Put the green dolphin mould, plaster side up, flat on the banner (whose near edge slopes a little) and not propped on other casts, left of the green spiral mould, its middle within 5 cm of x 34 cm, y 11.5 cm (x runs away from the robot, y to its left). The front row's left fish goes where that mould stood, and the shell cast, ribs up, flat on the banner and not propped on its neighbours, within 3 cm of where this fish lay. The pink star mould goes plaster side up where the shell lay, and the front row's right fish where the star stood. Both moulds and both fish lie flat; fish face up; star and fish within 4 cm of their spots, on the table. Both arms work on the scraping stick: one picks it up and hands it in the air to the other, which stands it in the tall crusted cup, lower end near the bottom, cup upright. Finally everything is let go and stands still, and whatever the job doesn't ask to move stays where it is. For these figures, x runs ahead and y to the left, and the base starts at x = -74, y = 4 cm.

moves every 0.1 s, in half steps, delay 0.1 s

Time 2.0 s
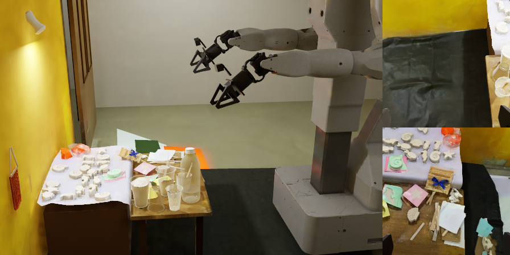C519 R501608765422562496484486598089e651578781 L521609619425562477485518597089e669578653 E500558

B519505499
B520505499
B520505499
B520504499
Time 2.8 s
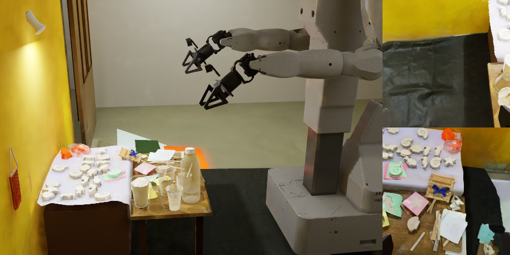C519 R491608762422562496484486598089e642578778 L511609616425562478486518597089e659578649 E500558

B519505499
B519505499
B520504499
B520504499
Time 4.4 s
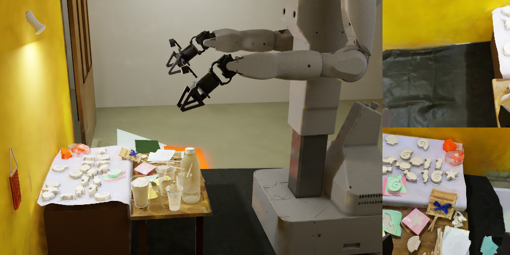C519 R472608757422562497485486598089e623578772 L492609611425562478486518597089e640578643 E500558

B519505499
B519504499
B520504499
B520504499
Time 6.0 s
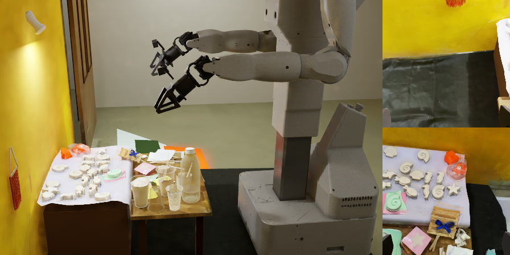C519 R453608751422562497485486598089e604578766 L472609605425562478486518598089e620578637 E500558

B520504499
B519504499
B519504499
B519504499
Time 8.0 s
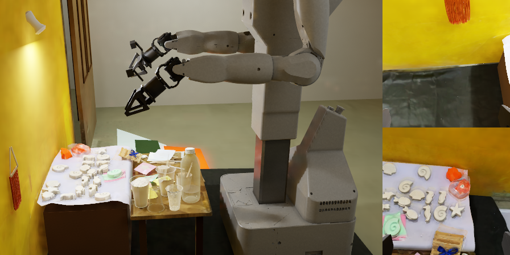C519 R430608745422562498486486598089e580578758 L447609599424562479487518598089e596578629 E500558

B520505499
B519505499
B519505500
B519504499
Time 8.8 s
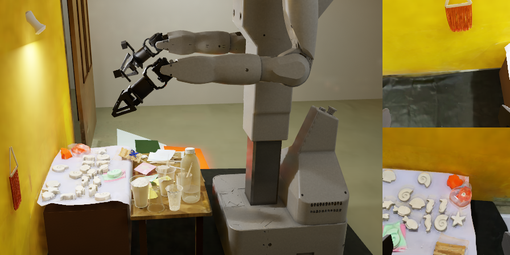C519 R420608742422562498486486598089e571578755 L437609596424562479487518598089e586578626 E500558

B519505500
B519505500
B519504499
B520504499
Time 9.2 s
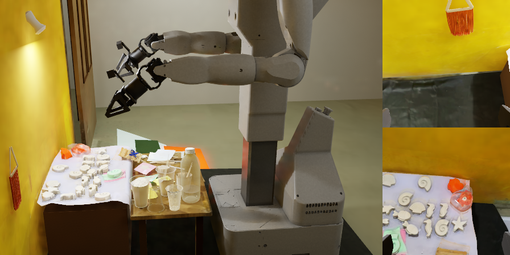C519 R415608741422562498486486598089e566578754 L433609595424562479488518598089e581578625 E500558

B520504499
B520504499
B520505500
B515504500
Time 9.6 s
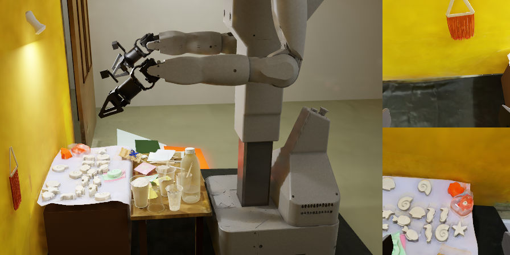C519 R410608740422562498487486598089e561578752 L428609593424562479488518598089e576578623 E500558

B510503500
B505502500
hold
hold
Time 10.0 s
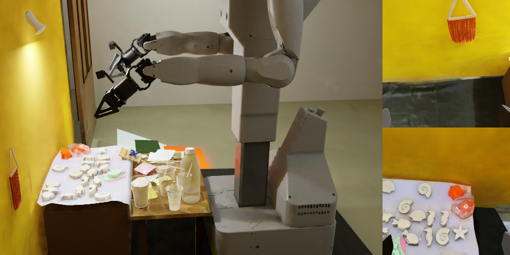C519 R408608739422562498487486598089e558578751 L425609593424562479488518598089e573578622 E500558

hold
R500514500e500514500 L500514500e500514500
R500528500e500528500 L500528500e500528500
R500540500e500540500 L500540500e500540500
R500546500e500544500 L500544500e500544500
R500546500e500546500 L500546500e500546500
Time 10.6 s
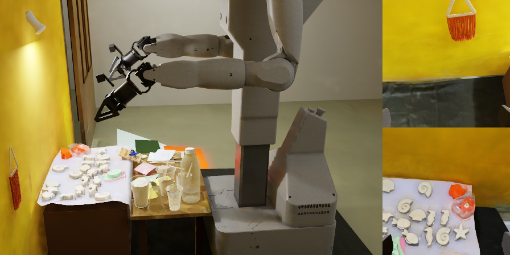C519 R408612739422562498487486598089e558582751 L425613593424562479488518598089e573582622 E500558

R500546500e500546500 L500546500e500546500
R500534500e500534500 L500534500e500534500
R500522500e500522500 L500520500e500522500
R500512500e500514500 L500510500e500514500
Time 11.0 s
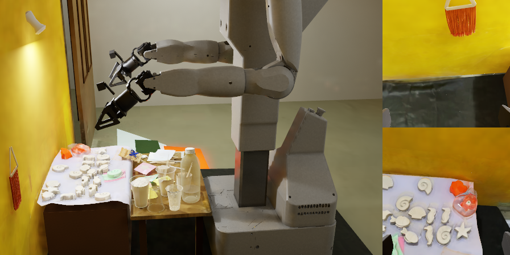C519 R408618739422562498487486598089e558588751 L425619592424562479488518598089e573588622 E500558

R500508500e500512500 L500508500e500512500
R500508500e500512500 L500508502e500512500
R500510500e500512500 L500510502e500512500
R500508500e500510500 L500510500e500510500
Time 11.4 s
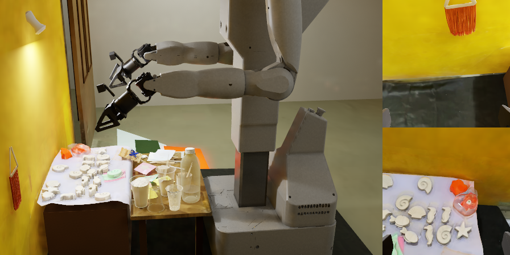C519 R408620739422562498487486598089e558589751 L425621592424562479488518598089e573589622 E500558

R500508500e500510500 L500508500e500510500
R500508500e500512500 L500508500e500512500
R500508500e500514500 L500508500e500514500
R500510500e500514500 L500510500e500514500
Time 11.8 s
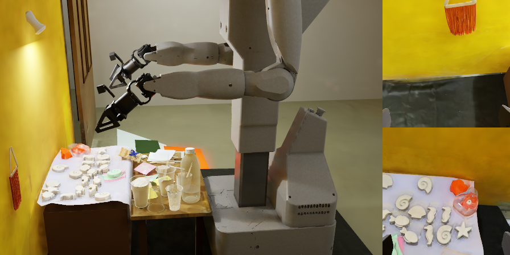C519 R408621739422562498487486598089e558590751 L425622592424562479488518598089e573589622 E500558

R498508498e500512500 L500508500e500512500
R500508498e500512500 L500508502e500512500
R500506500e500514500 L500506502e500514500
R500510500e500514500 L500510500e500514500
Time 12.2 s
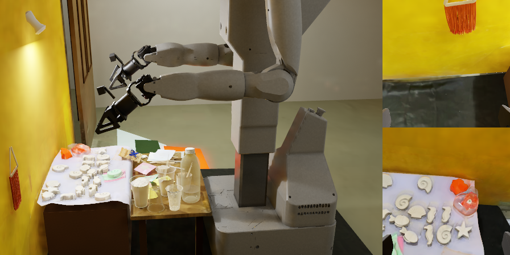C519 R408622739422562498487486598089e558591751 L425623592424562479488518598089e573591622 E500558

R500508500e500510500 L500508500e500510500
R500506500e500508500 L500506500e500508500
Re500508500 Le500508500
Re500508500 Le500508500
Re500508500 Le500508500
Re500508500 Le500508500
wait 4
R518524502506480497488 L507512527501510494487
R536546504515460496488 L514522552501520488487
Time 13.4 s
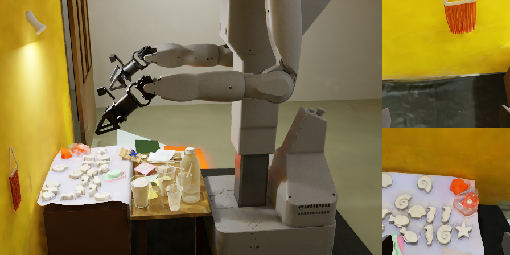C519 R408622738422562497485486598087e559591753 L425623593424562480489517598086e573591622 E500558

R554568517523442493493e517470655 L519532573502528482493
R568586537531436490500e513456675 L521532571500528482500
R569586531530430490489e499448669 L523534573500530482500
R558570519525440491489e495454634 L513520542499518490500
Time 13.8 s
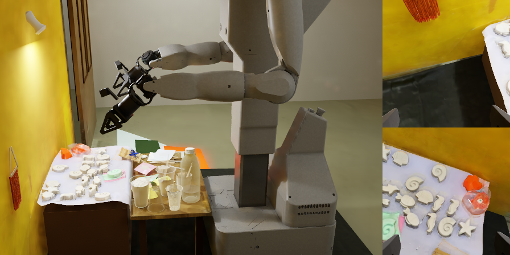C519 R415631738427565482458478588075e560588771 L428629608429571496509515598075e574590616 E500558

R561574526525438491493e488448631 L511520540499516488500
R547556530521454493500e488458597 L507514521499510492500
R551564530523448493500e478454594 L510518546501520490487
R555568525525440493500 L515526560502524486487
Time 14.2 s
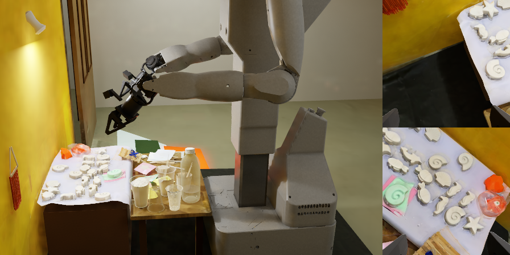C519 R424642738438571466430471566066e558580789 L431633618435576504522513597072e574590612 E500558

R557574525527436491488 L519534577500530480493
R549566530527438493488 L515530572500530482500
R543562529525440495493 L513526570500530484500
R543562526523440493500 L514528564500528484500
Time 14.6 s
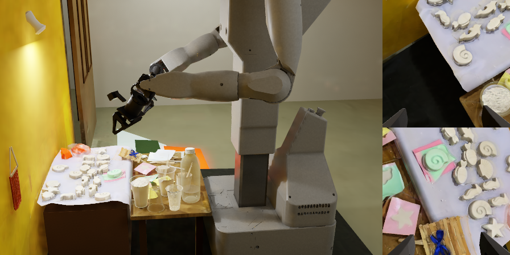C519 R438657740461581456408468523053e552572802 L435639634447583519543507590061e570588606 E500558

R548566522523438493489 L514530566500528482487
R546564522525438493489 L513530570500530482486
R544562520523438493493 L510526570500530482492
R542562519523440495500 L508526567500528484500
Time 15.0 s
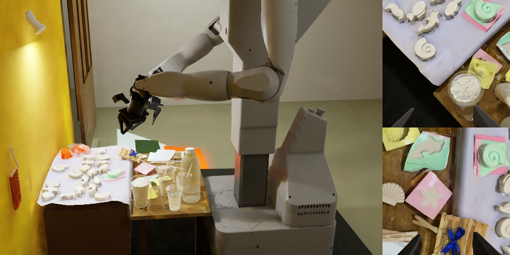C519 R451671742486590458407474475042e544569806 L440646651464588530561498579047e562586602 E500558

R542564519523440495488 L508526567500528484500
R546566516523438493488 L511528574500530484500
R543568513523438493493 L509528576502530482487
R540566503521440493500 L503526571502528484487
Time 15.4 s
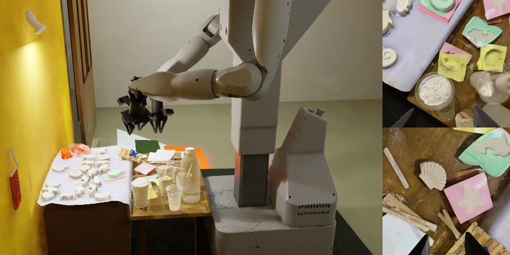C519 R462685748507596473427486433029e536569803 L445652666484592537576488564044e550584601 E500558

R536570498519446494500 L503522575502528484493e433494536
R532574500518450498500 L506522581502530484500e432494544
R532594500519472512500 L510526586502530484500
R534608498515492526500 L510524586502530484500
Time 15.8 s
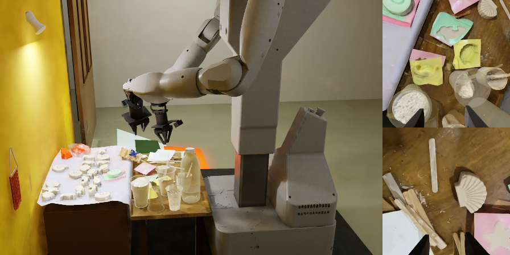C519 R470700749515599492456499410029e531573795 L448658680504592539585476547033e538582607 E500558

R535602496511502524500 L500516563501520490500
R544592499508500513500 L495510544501514494500
R521566497503500506500 L495504522502506496500
R501544494 L500506504
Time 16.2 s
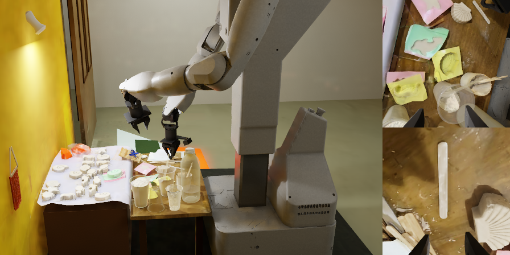C519 R477719750502600500458500409029e534579786 L449661693516590540589469534033e528580615 E500558

R487518494 L496502498
R487504494 L498502498
R494502497 L500504498
hold
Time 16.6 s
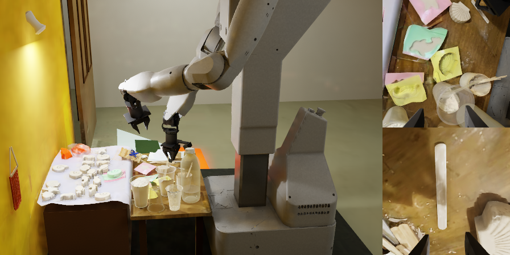C519 R476722750500600500458500409029e533580781 L449661693517590540589469534033e527580615 E500558

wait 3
R504506498
R508510499
R510510499
R510512499
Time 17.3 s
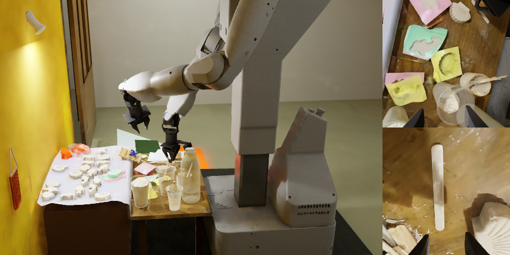C519 R476722749500600499458499409029e533581781 L449661693517590540589469534033e527580615 E500558

R512512499
R514512500502498500500
R514514500
R512516501
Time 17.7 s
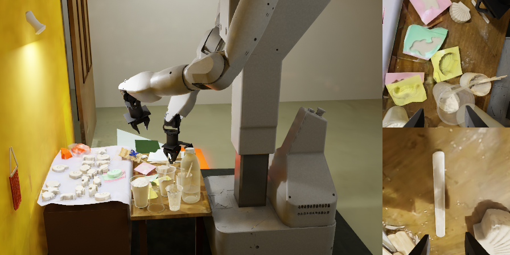C519 R478724749500600500458500409029e534581780 L449661693517590540589469534033e527580615 E500558

R508514501
R506514501
R504516500
R502518500
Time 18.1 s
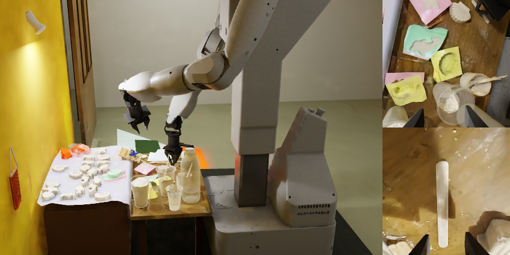C519 R479726749500600500458500409029e534582778 L449661693517590540589469534033e527580615 E500558

R500516500
R498510498
R496506498
R498506502
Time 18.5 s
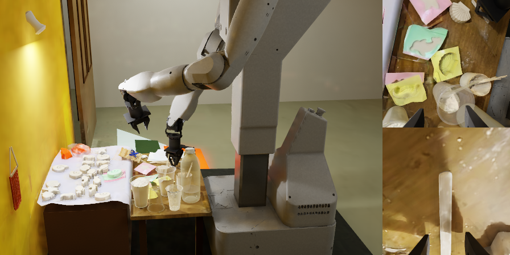C519 R480728749500600500458500409029e533583775 L449661693517590540589469534033e527580615 E500558

R500506502
R500506502
R498506500
R498506500
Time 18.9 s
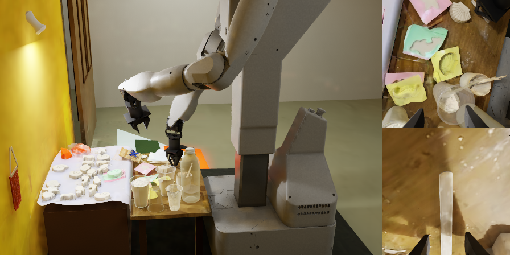C519 R480729750500600500458500409029e533583774 L449661693517590540589469534033e527580615 E500558

R498506500
R498504500
R500504500
R500506500
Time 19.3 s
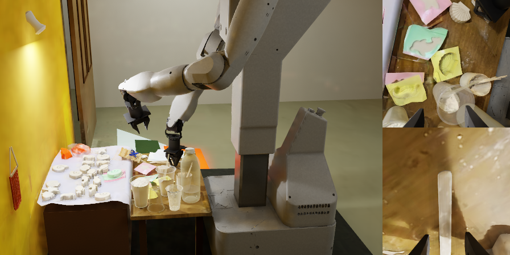C519 R480730749500600500458500409029e533583773 L449661693517590540589469534033e527580615 E500558

R500506500
R500506498
R500506498
R500506500
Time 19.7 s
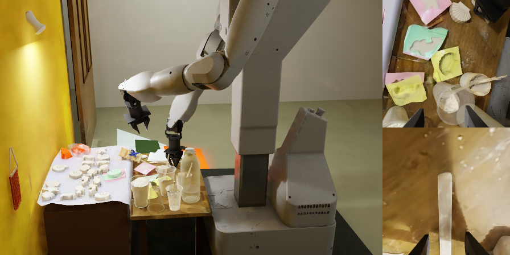C519 R480730749500600500458500409029e533583773 L449661693517590540589469534033e527580615 E500558

R500506500
R500500500
hold
hold
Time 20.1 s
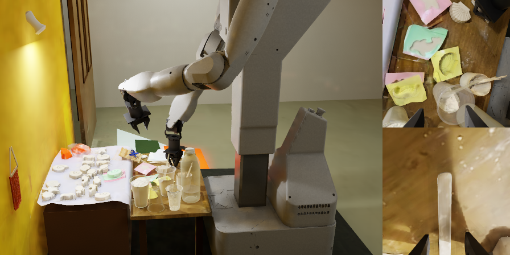C519 R479730749500600500459500409029e532583772 L449661693517590540589469534033e527580615 E500558

R500502504
R499502506
R500506504
R499508506
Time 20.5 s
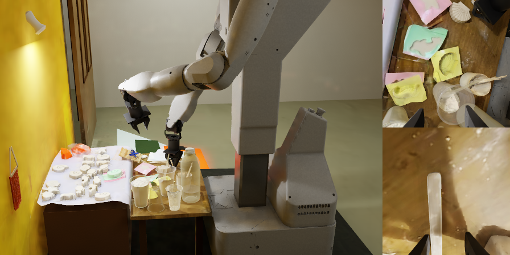C519 R479730748500600499459499409029e532583772 L449661693517590540589469534033e527580615 E500558

R502506502
R502504498
R500504498500500500478
R500504498500500500478
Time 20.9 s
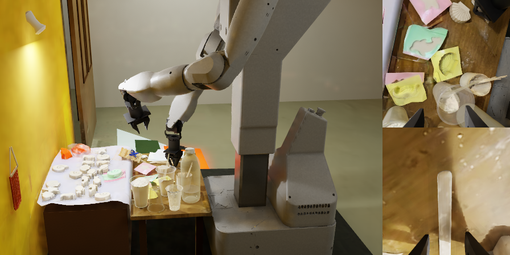C519 R480730750501600501458501409024e532583772 L449661693517590540589469534033e527580615 E500558

R497504494498500502488
R496502485
R499500490
hold
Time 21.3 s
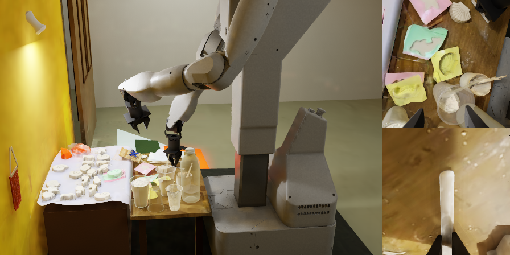C519 R479730750500600500458500409008e532583772 L449661693517590540589469534033e527580615 E500558

hold
R502504500
R502504500
hold
R500478500
R502452500
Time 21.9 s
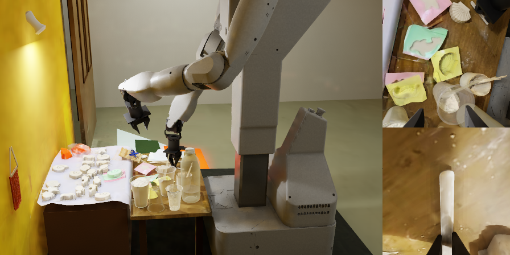C519 R479729748500600500459500409008e533583774 L449661693517590540589469534033e527580615 E500558

R498436502
R497434512
R494444503484520500500
R490456487468540500500
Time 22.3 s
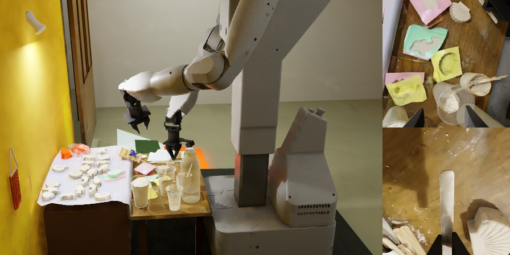C519 R479717747500600498456498410008e536579786 L449661693517590540589469534033e527580615 E500558

R490466485462550501500
R496472485462550501500
R500474480460550499500
R499476474460550499500
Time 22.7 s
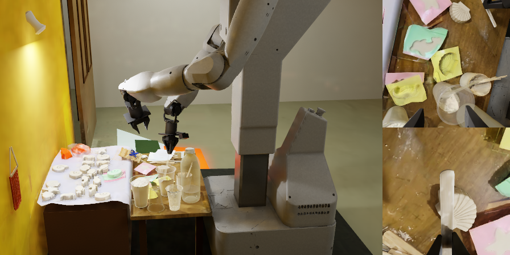C519 R474709743493596472429476434008e543577793 L449661693517590540589469534033e527580615 E500558

R493476471460550501500
R493476471460550501500
R494478467460550499500 Le507508509
R495478459458550499500 Le509508509
